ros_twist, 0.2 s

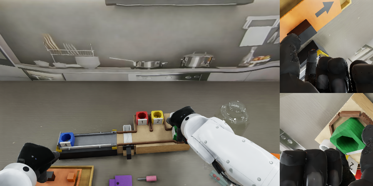R 525 -154 77, 0 1 -100, -100 -9 0, 40, tips -26 -124 179, -27 -183 179, -13 -137 112, 2 -131 102, 13 -132 90. L 364 269 88, 6 -1 -100, 100 6 6, 31, tips -2 130 183, -4 176 182, 2 139 117, 13 138 107, 27 128 86. Camera 73 -8 682, 73 0 -68, 1 -100 1

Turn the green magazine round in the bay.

right_twist: {linear: {x: 0.008, y: 0.000, z: 0.002}, angular: {x: -0.02, y: 0.02, z: 0.62}}
right_gripper: {position: 0.000}
right_thumb: {thumb_x: 0.000, thumb_y: 0.000, thumb_z: 0.000}
right_index: {index_x: 0.000, index_y: 0.000, index_z: 0.000}
right_middle: {middle_x: 0.000, middle_y: 0.000, middle_z: 0.000}
right_ring: {ring_x: 0.000, ring_y: 0.000, ring_z: 0.000}
right_little: {little_x: 0.000, little_y: 0.000, little_z: 0.000}
left_twist: {linear: {x: 0.000, y: 0.000, z: 0.000}, angular: {x: 0.00, y: 0.00, z: 0.00}}
left_gripper: {position: 0.034}
left_thumb: {thumb_x: 0.000, thumb_y: 0.000, thumb_z: 0.000}
left_index: {index_x: 0.000, index_y: 0.000, index_z: 0.000}
left_middle: {middle_x: 0.000, middle_y: 0.000, middle_z: 0.000}
left_ring: {ring_x: 0.000, ring_y: 0.000, ring_z: 0.000}
left_little: {little_x: 0.000, little_y: 0.000, little_z: 0.000}
